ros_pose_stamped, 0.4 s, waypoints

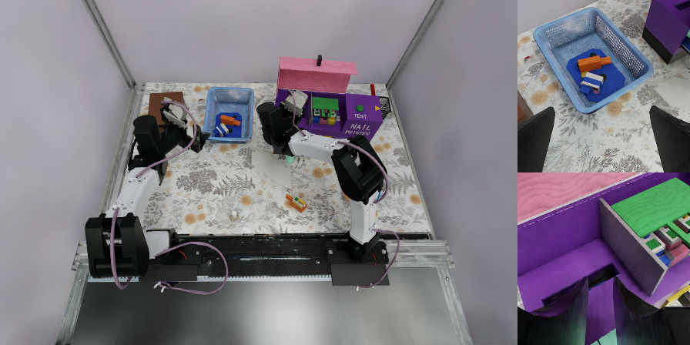R 458 -120 171, 82 -56 -14, -57 -82 -6, 21. L 360 224 211, 81 -55 -21, -56 -83 0, 92. Camera -193 41 940, 47 -2 -88, -1 -100 2
right_pose: {position: {x: 0.4579, y: -0.1199, z: 0.1709}, orientation: {x: 0.714, y: -0.244, z: 0.632, w: 0.177}}
right_gripper: {position: 0.0211}
left_pose: {position: {x: 0.3604, y: 0.2237, z: 0.2109}, orientation: {x: 0.743, y: -0.226, z: 0.602, w: 0.185}}
left_gripper: {position: 0.0921}

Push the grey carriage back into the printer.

right_pose: {position: {x: 0.4628, y: -0.1251, z: 0.1651}, orientation: {x: 0.719, y: -0.231, z: 0.625, w: 0.198}}
right_gripper: {position: 0.0200}
left_pose: {position: {x: 0.3602, y: 0.2233, z: 0.2111}, orientation: {x: 0.746, y: -0.224, z: 0.600, w: 0.181}}
left_gripper: {position: 0.0923}
